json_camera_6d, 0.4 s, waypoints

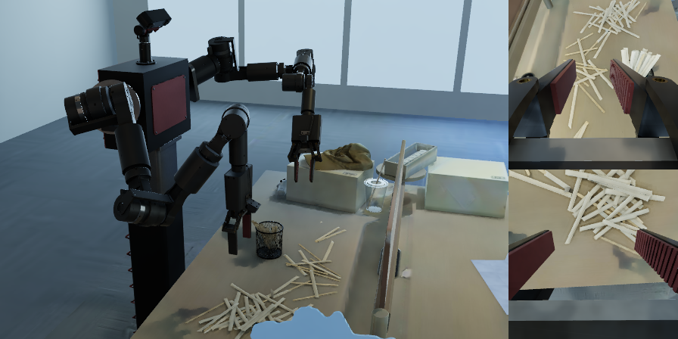R -37 203 1497, 1 93 36, -36 34 -87, 86. L 157 24 1791, -9 90 -42, -97 1 24, 40. Camera 885, 0 -94 -34
{"right": {"position": [-0.037, 0.203, 1.497], "rotation": [0.934, 0.120, -0.335, -0.356, 0.340, -0.870], "gripper": 0.086}, "left": {"position": [0.157, 0.024, 1.791], "rotation": [-0.220, -0.433, -0.874, -0.971, 0.011, 0.239], "gripper": 0.040}}

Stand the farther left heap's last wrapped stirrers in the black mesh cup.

{"right": {"position": [-0.037, 0.203, 1.497], "rotation": [0.934, 0.120, -0.336, -0.357, 0.340, -0.870], "gripper": 0.086}, "left": {"position": [0.192, 0.032, 1.779], "rotation": [-0.293, -0.407, -0.865, -0.955, 0.079, 0.287], "gripper": 0.041}}
